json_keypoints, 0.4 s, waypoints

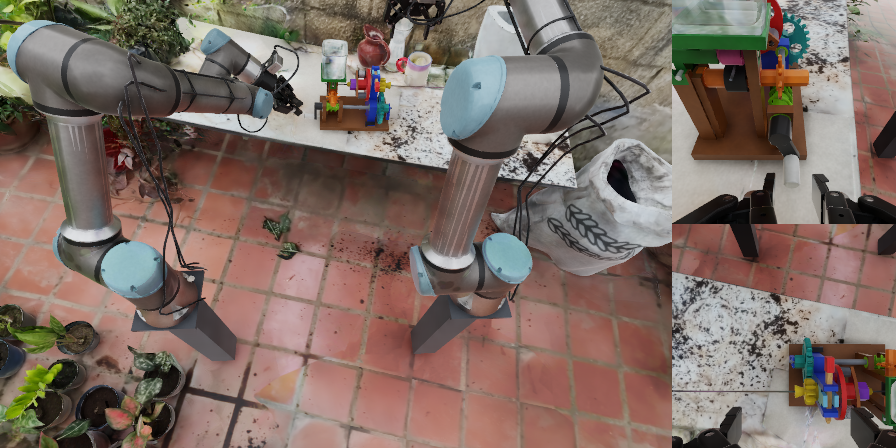R 592 -242 313, 0 3 -100, 2 100 3, 87. L 574 67 86, -2 -68 -73, -100 2 1, 34. Camera -341 3 944, 49 -4 -87, -4 -100 2
{"right": {"points": [592.5, -246.5, 433.1, 590.9, -295.9, 311.4, 592.9, -189.1, 315.0]}, "left": {"points": [576.9, 148.4, 174.3, 547.5, 67.6, 86.4, 601.3, 66.4, 86.0]}}

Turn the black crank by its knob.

{"right": {"points": [593.4, -243.6, 432.5, 591.7, -293.4, 310.7, 593.8, -185.9, 314.3]}, "left": {"points": [574.9, 119.8, 139.3, 545.8, 37.7, 52.5, 599.5, 36.9, 51.8]}}
